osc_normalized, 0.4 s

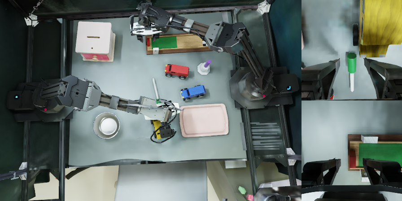R 255 9 60, 1 1 -100, 1 -100 -1, 42. L -64 -28 25, 24 2 -97, -15 99 -2, 46. Camera -213 25 1029, 18 -1 -98, -6 -100 0

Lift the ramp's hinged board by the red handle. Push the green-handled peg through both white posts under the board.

[-0.002, 0.004, -0.001, 0.000, 0.000, 0.000, -0.39, -0.004, -0.002, 0.000, 0.001, -0.001, -0.011, -0.55]
